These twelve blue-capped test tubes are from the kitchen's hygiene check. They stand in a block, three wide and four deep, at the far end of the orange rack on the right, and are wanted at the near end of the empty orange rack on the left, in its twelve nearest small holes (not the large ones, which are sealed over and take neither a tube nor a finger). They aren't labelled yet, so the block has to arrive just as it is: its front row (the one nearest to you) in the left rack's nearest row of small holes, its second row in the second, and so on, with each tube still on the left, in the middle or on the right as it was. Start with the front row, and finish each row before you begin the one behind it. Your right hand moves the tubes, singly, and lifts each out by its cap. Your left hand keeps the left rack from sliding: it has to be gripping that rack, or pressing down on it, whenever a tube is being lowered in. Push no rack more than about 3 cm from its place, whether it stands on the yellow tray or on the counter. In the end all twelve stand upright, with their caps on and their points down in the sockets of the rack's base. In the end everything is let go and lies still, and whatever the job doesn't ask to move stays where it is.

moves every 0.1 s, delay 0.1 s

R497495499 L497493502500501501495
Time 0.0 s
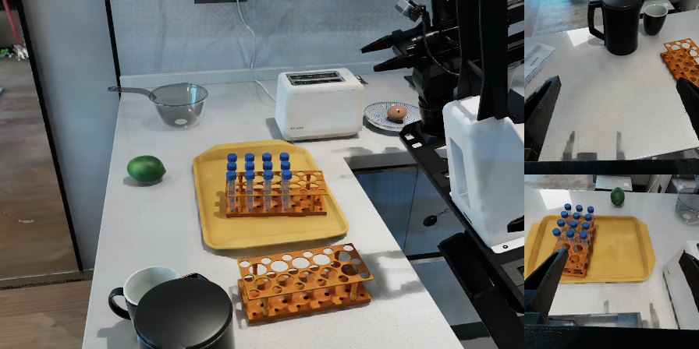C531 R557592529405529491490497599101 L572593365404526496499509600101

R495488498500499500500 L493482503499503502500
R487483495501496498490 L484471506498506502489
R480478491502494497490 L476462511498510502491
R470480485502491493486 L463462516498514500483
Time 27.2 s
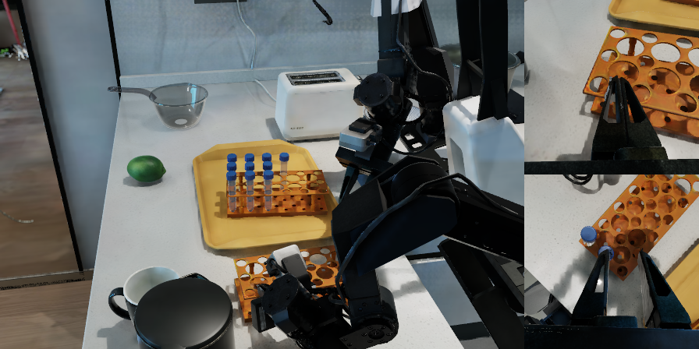C531 R535624436459574447422500562024 L498649412454529584588505547000

R478493560500504500500 L507515497499498494500
R477497561500505500500 L507515497498499494500
R477498561500505500500 L507516497498499494500
R477499562500506500500 L507515497499499494500
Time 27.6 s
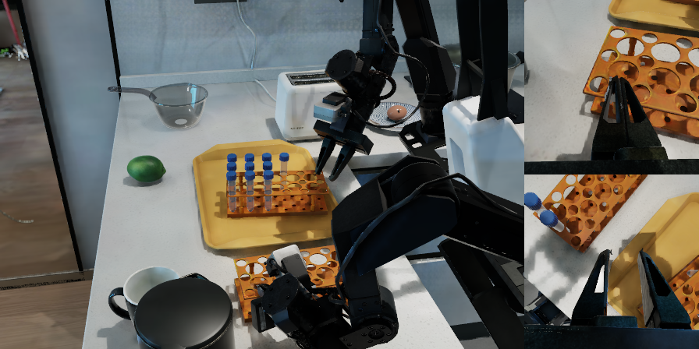C531 R527623458457575449424501565024 L498649412454529584588505547000

R477499562500506500500 L507515497499498494500
R477500562501506500500 L507516497499498494500
R476502563501506500500 L507516497498499494500
R479506558500506500500 L507515497498499494500
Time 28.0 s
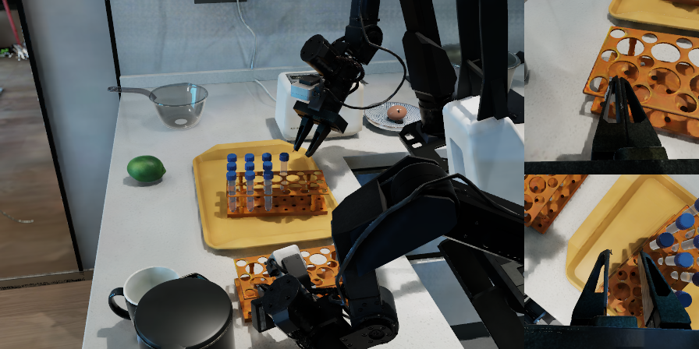C531 R516623483454574451427501569024 L498649412454529584588505547000

R481510554501506500500 L507515497498499493500
R486513541501504500500 L507515497499498493500
R489516531501504499500 L507515497499498494500
R495517517 L507515497498499494500
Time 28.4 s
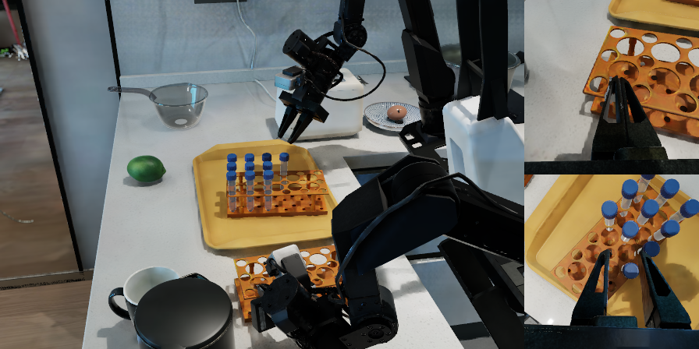C531 R511626498451574454431500572024 L498649412454529584588505547000

R499516507 L507515497498499494500
R501512501 L507515497498499494500
R501508500 L507515497499499494500
R501504500 L507515497499498494500
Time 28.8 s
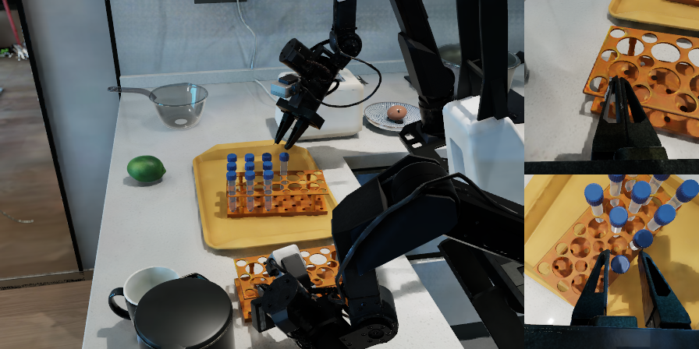C531 R510631501451575455432500573024 L498649412454529584588505547000

L507515497499498494500
L507515497498499494500
L507515497498499494500
L506515497499499494500
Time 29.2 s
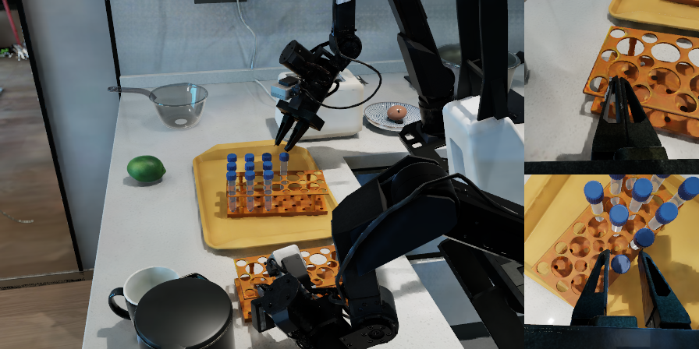C531 R510632501451575455432500573024 L498649412454529584588505547000

L507515497499499494500
L507515497499499494500
L507515497498498494500
R500505500 L507515497498498494500
R500510500 L507515497499499494500
R501515500 L507515497499499494500
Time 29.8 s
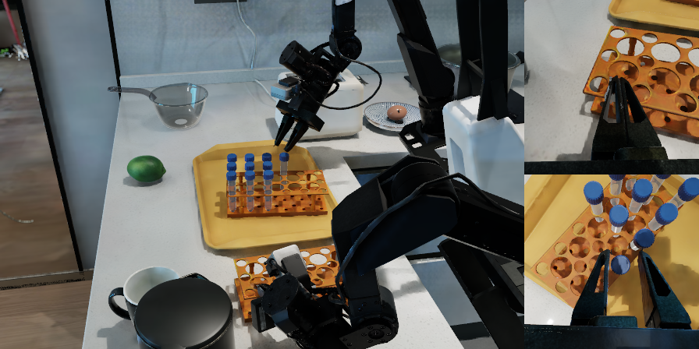C531 R510633501451574455432500573024 L498649412454529584588505547000

R502515500 L507515497499499494500
R502512500 L507515497499499494500
R501509500 L507515497499499494500
R500504500500500500486 L506515497499499494500
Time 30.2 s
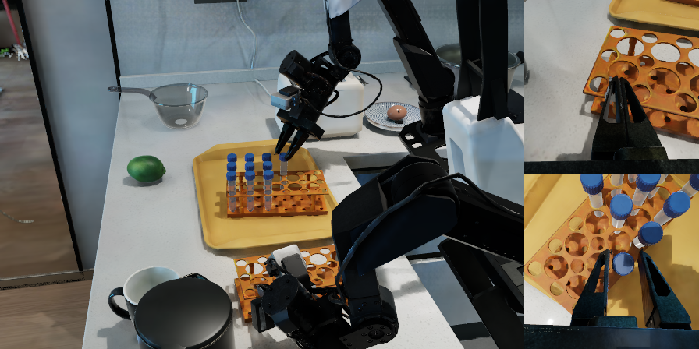C531 R510638501451575455432500573024 L498649412454529584588505547000

R500502500500500500486 L507515497499499494500
R500500500500500500491 L507515497498498494500
R500500500500500500491 L507516497498498494500
R500500500500500500491 L507516497498498494500
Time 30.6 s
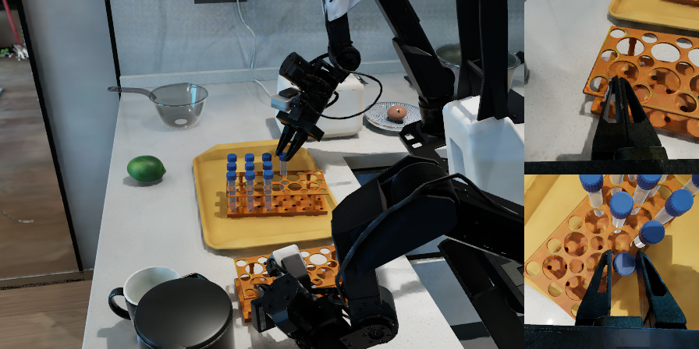C531 R510638501451575455432500573020 L498649412454529584588505547000

R498492500500500501490 L507515497499499494500
R496484500499500502490 L507515497499499494500
R495477500 L507515497498499494500
R495474500 L507515497498499494500
R496471499 L507515497499498493500
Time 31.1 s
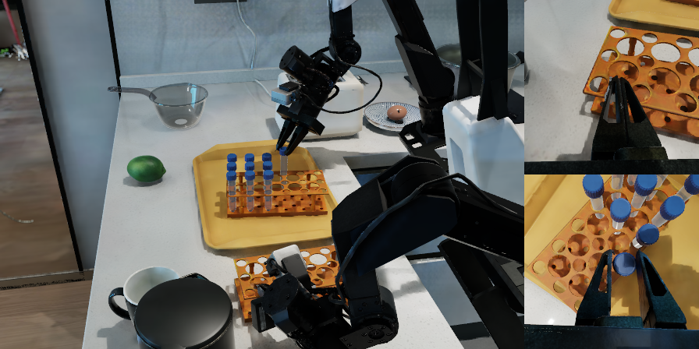C531 R510634502451575454432501573020 L498649412454529584588505547000

R497470499 L507515497499498493500
R500465492 L507515497498499494500
R504462485500499502490 L507515497498499494500
R512465469499497501490 L507515497499499494500
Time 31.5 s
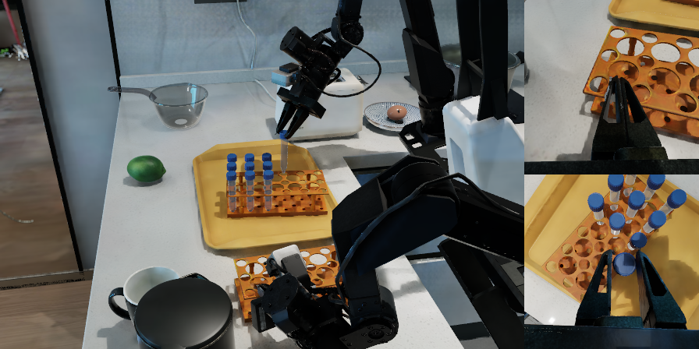C531 R511621500451575455432500573020 L498649412454529584588505547000

R518470457499496500490 L507515497499498494500
R523477443499494500490 L507515497499498494500
R524480436499493501490 L507515497498499494500
R526487431498493501490 L507515497498499494500
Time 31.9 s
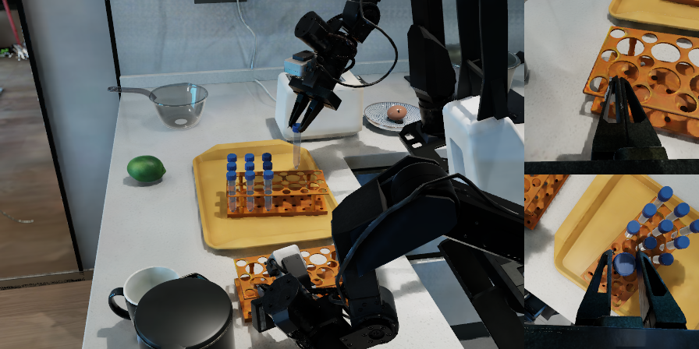C531 R518613482453575454429499571020 L498649412454529584588505547000

R527492430498493501490 L507515497498499493500
R528500431499492500490 L507515497499499494500
R528502431499492500490 L507515497499498494500
R525505437499494500490 L507515497499498494500
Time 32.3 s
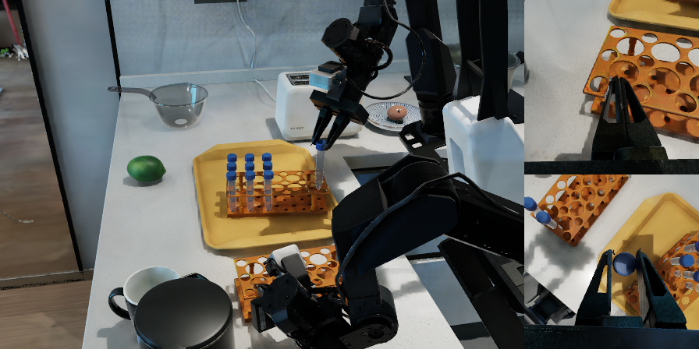C531 R527612461456575450425499566020 L498649412454529584588505547000

R523507442499495500490 L507515497498499494500
R518511455499496500490 L507515497498499494500
R514514464499497500490 L507515497499499494500
R507517481 L507515497499498494500
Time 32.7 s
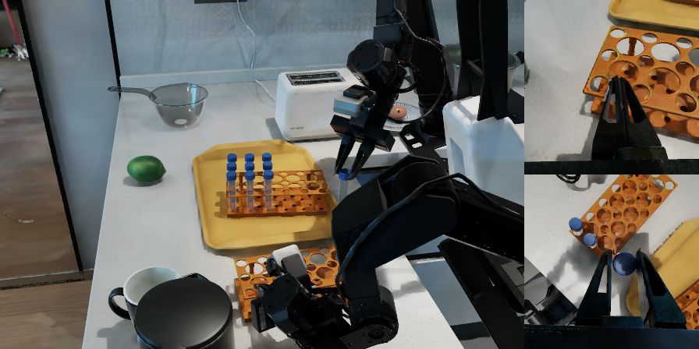C531 R534615441459574447421500561020 L498649412454529584588505547000

R504518491 L507515497499498494500
R501515498 L507515497498499494500
R501512500 L507515497498499494500
R501507500 L507515497498499493500
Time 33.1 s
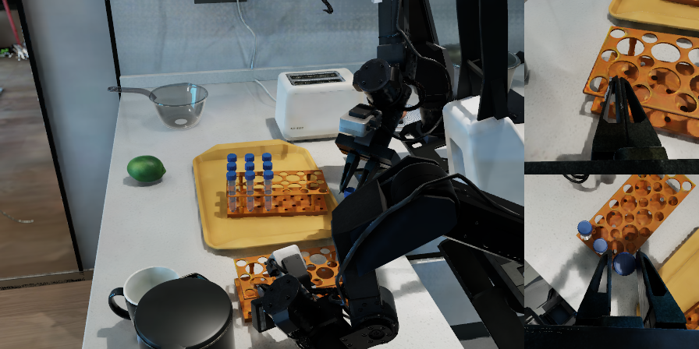C531 R536621437459574446421500561020 L498649412454529584588505547000

R500506500 L507515497499499494500
R500502500 L507515497499498494500
L507515497499498494500
L507515497498499494500
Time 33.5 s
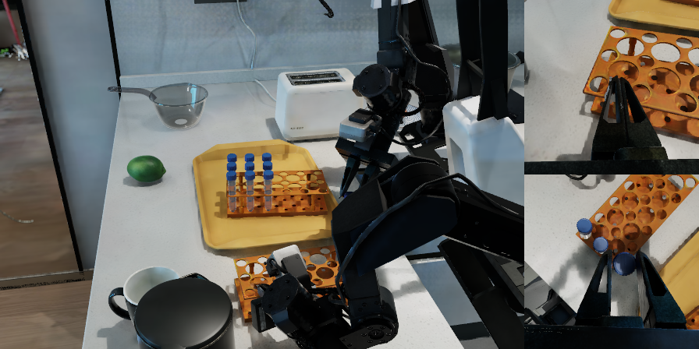C531 R536623437459574446421500561020 L498649412454529584588505547000

L507515497498499494500
L507515497498499493500
L507515497499498494500
L507515497499498494500
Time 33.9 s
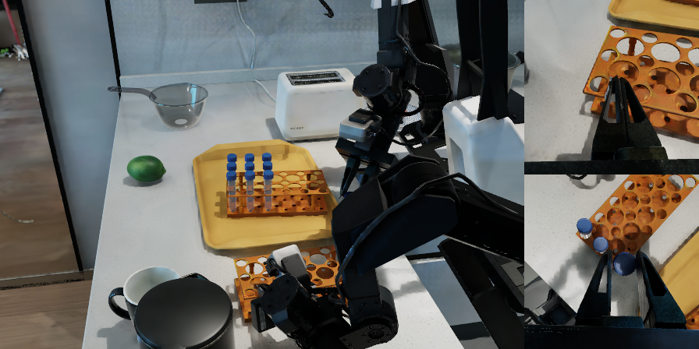C531 R536623437459574446421500561020 L498649412454529584588505547000

L507515497498499494500
L507515497498499494500
L507515497499499494500
L507515497499498494500
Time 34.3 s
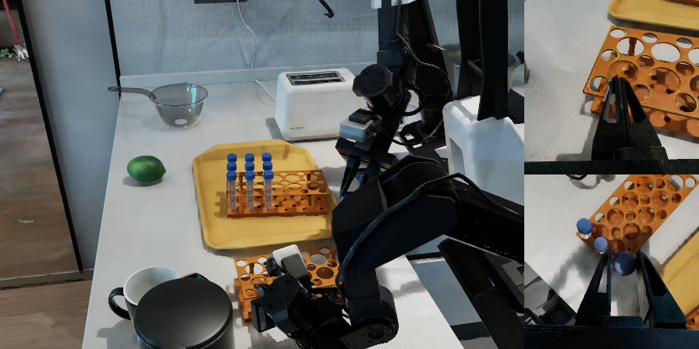C531 R536623437459574446421500561020 L498649412454529584588505547000

L507515497499498494500
L507515497498499494500
L507515497498499494500
L507515497498499493500
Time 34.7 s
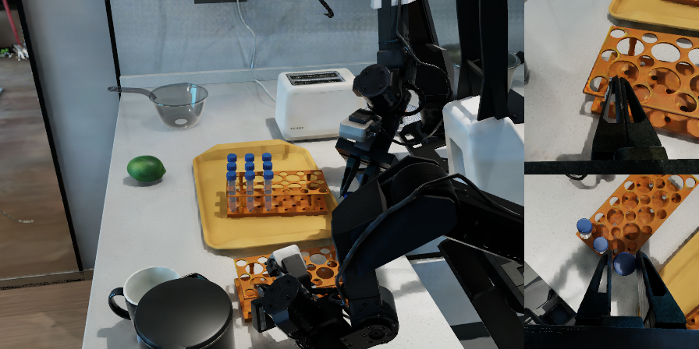C531 R536623437459574446421500561020 L498649412454529584588505547000

L507515497499499494500
L507515497499498494500
L507515497499498494500
L507515497498499494500
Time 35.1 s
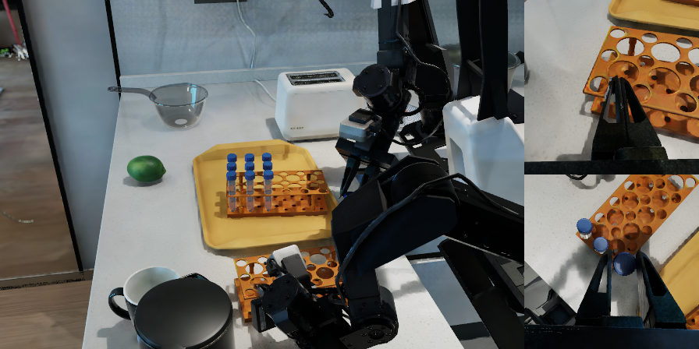C531 R536623437459574446421500561020 L498649412454529584588505547000

L507516497498499494500
L507516497498498493500
L507516497499498494500
L507515497499499494500
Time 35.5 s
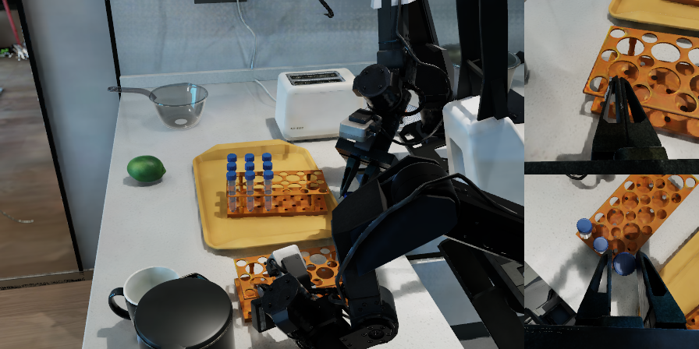C531 R536623437459574446421500561020 L498649412454529584588505547000

L507515497498499494500
L507515497498499493500
L507515497498499493500
L507515497499498494500
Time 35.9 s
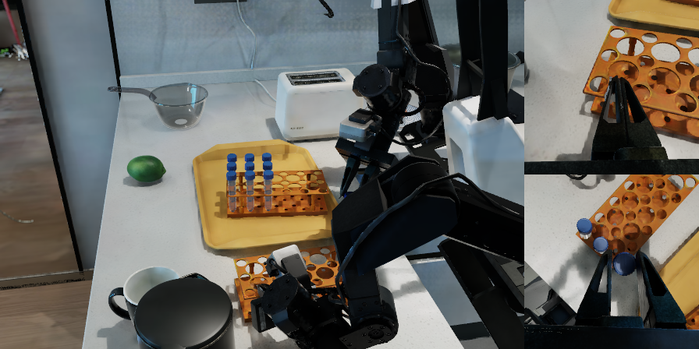C531 R536623437459574446421500561020 L498649412454529584588505547000

L507515497499498494500
L507515497498499494500
L507516497498499494500
L506516497498498494500
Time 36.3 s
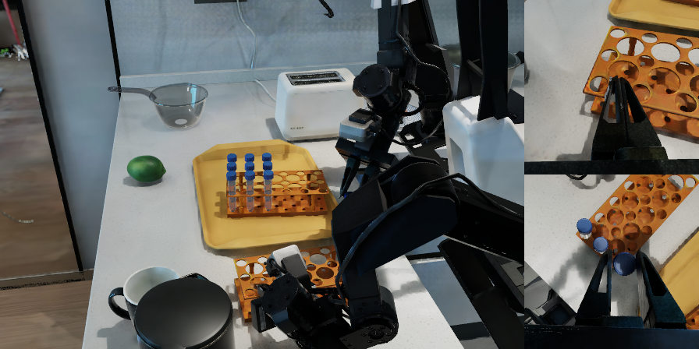C531 R536623437459574446421500561020 L498649412454529584588505547000

L507516497499498494500
L507516497499498494500
L507516497498499494500
L507515497498499494500
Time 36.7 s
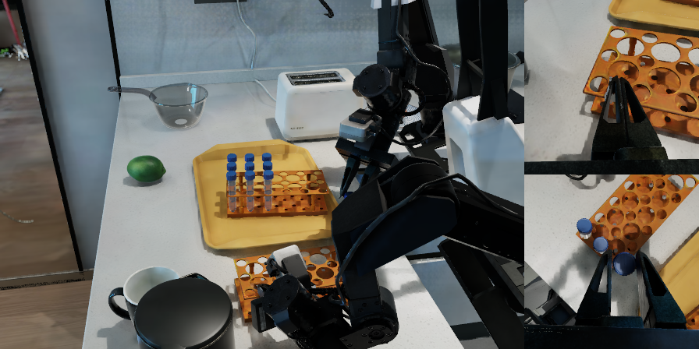C531 R536623437459574446421500561020 L498649412454529584588505547000

L507515497498499493500
L507515497499498493500
L507515497499498494500
L507515497498499494500
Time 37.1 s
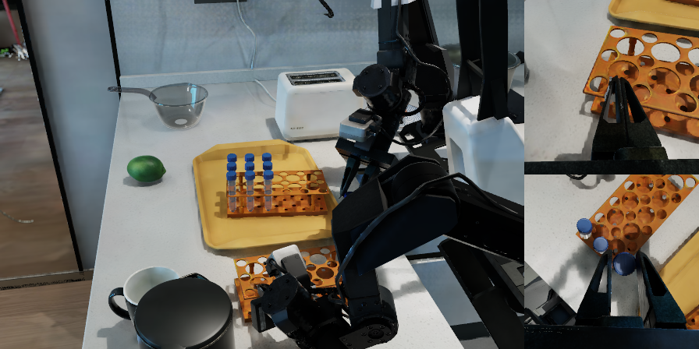C531 R536623437459574446421500561020 L498649412454529584588505547000

L507515497498499494500
L507515497498499494500
L507515497499498494500
L507515497499498494500
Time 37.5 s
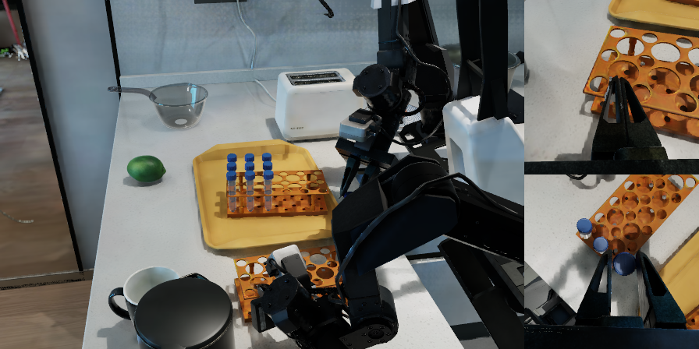C531 R536623437459574446421500561020 L498649412454529584588505547000

R499504500 L507515497498499494500
R500508499501499500490 L507515497498499494500
R500512500 L507515497499499494500
R501514501 L507515497499498494500
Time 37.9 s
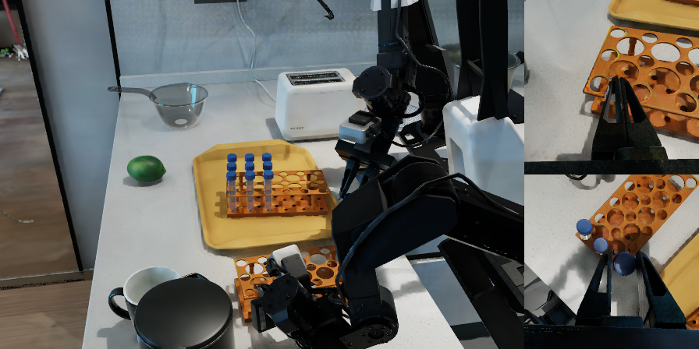C531 R536624437459574446420500561020 L498649412454529584588505547000

R500516501 L507515497499498494500
R500518501 L507516497498499494500
R500521501 L507516497498499494500
R500522501 L507516497498499493500
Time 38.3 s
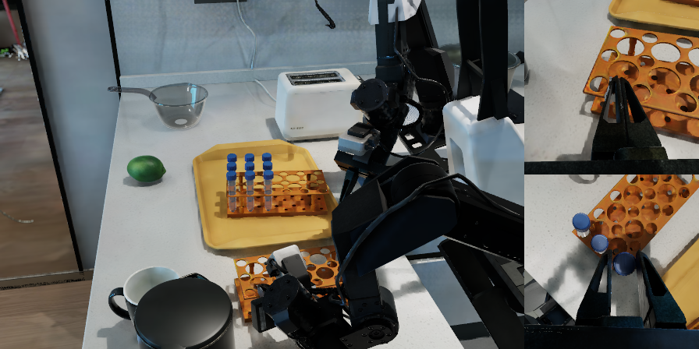C531 R536630437459574446420500560020 L498649412454529584588505547000

R501521501 L507515497499499493500
R500520501 L507515497499498494500
R500515501 L507515497499498494500
R500512501 L507515497498499494500
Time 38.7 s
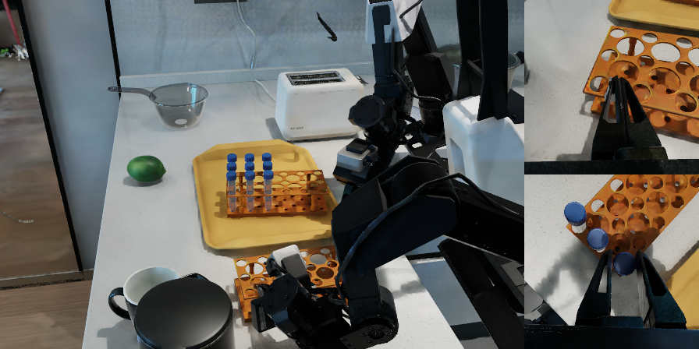C531 R536637437459574446420500560020 L498649412454529584588505547000

R500506500 L507515497498499494500
R499503500 L507515497498499494500
L507515497499498494500
L507515497499498494500
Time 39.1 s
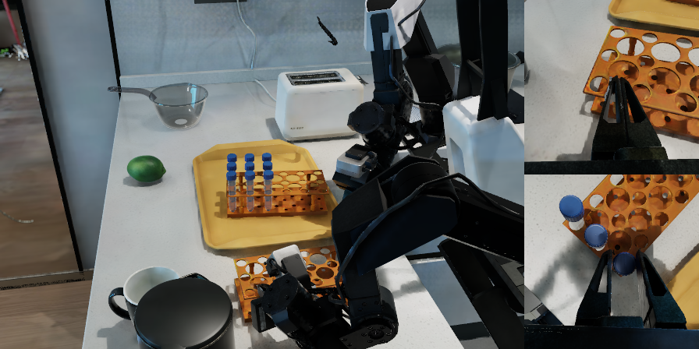C531 R536639437459574447420500560020 L498649412454529584588505547000

L507515497498499494500
L507516497498499494500
L507516497499499493500
L507516497499498493500
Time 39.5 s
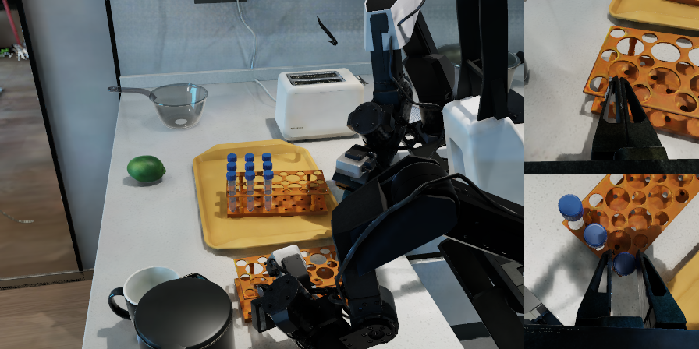C531 R536639437460574447420500560020 L498649412454529584588505547000

L507516497498498494500
R500500500500500501514 L507515497498499494500
R500500500500500501505 L507515497498499494500
L507515497499499494500
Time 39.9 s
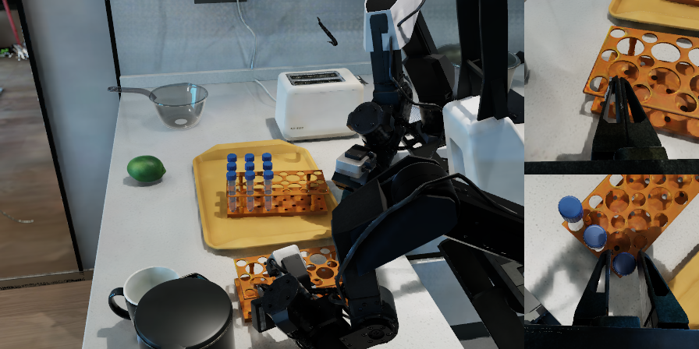C531 R536639437459574446420500560028 L498649412454529584588505547000

L507515497499498494500
L507515497499498494500
L507515497498499494500
L507515497498499494500
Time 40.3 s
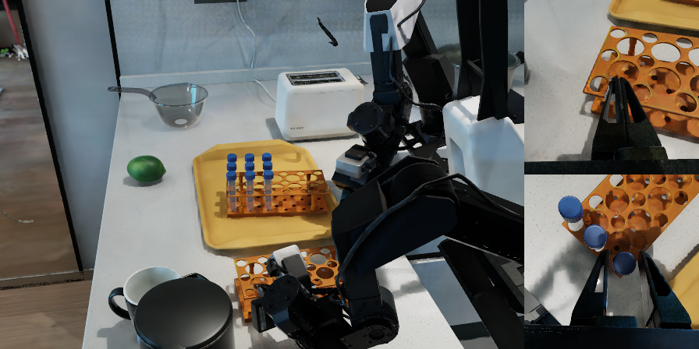C531 R536639437459574446420500560025 L498649412454529584588505547000

R500493499 L507515497498499493500
R499485498499500501500 L507515497499499493500
R498478497 L507515497499498494500
R498472496497501501500 L507515497499498494500
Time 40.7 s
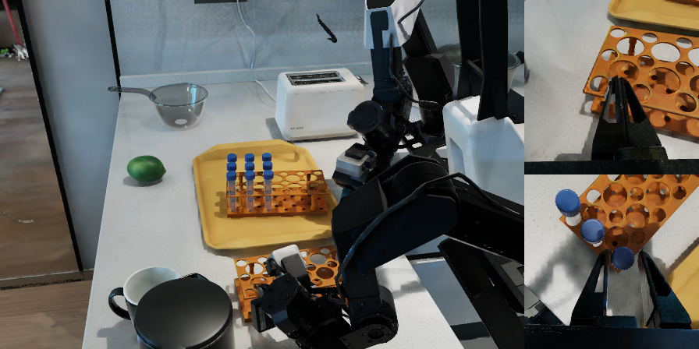C531 R535636438459574447420499560025 L498649412454529584588505547000

R501473487498501500511 L507515497498499494500
R503475478499500500511 L507515497498499494500
R505484468499499500507 L507515497499499494500
R507494464 L507515497499498494500
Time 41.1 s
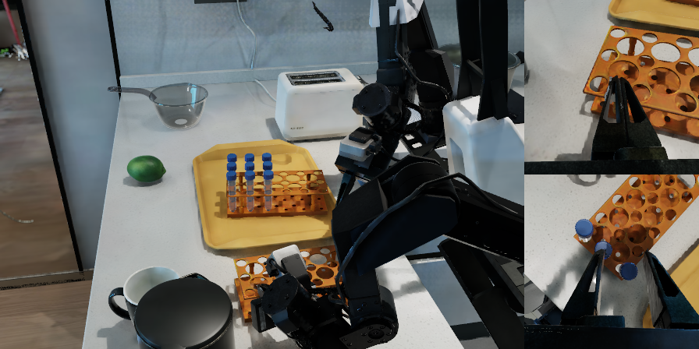C531 R536628433458574447421498561035 L498649412454529584588505547000

R507504466 L507515497499498494500
R507509470 L507516497498499494500
R504511481 L507516497498499494500
R503512489 L507515497498499494500
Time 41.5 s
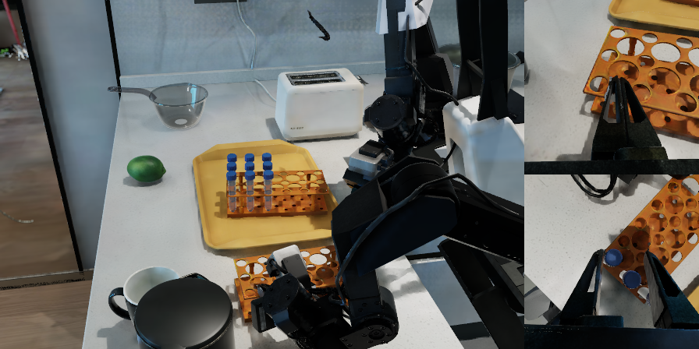C531 R538631421459574447420498560035 L498649412454529584588505547000

R501509496 L507515497499499494500
R499505498 L507515497499498493500
R499502499 L507515497499498493500
L506515497498499494500
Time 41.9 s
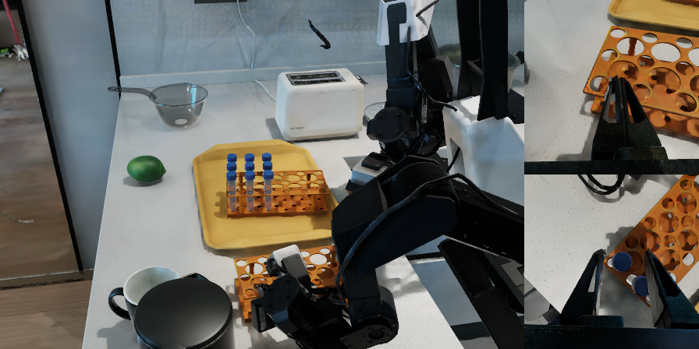C531 R539633420459574447420498560035 L498649412454529584588505547000

L507515497498499494500
L507515497498499494500
R500499499 L507515497499498494500
R500499499 L507515497499498494500
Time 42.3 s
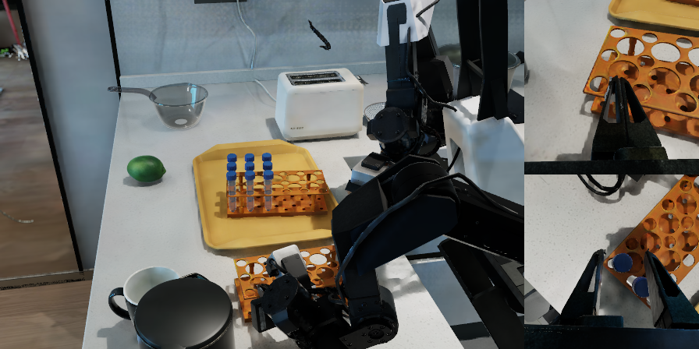C531 R539633420459574447420499560035 L498649412454529584588505547000

L507515497498499494500
L507515497498499494500
L507515497499499494500
L507515497499499494500
